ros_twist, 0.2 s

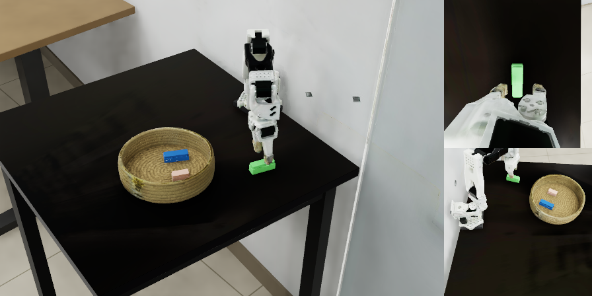R 151 179 45, 1 2 -100, 33 94 2, 36. Camera 909 871 854, -53 -58 -61, -74 68 0

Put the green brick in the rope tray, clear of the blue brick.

twist: {linear: {x: 0.000, y: 0.001, z: -0.002}, angular: {x: -0.03, y: 0.03, z: -0.02}}
gripper: {position: 0.038}
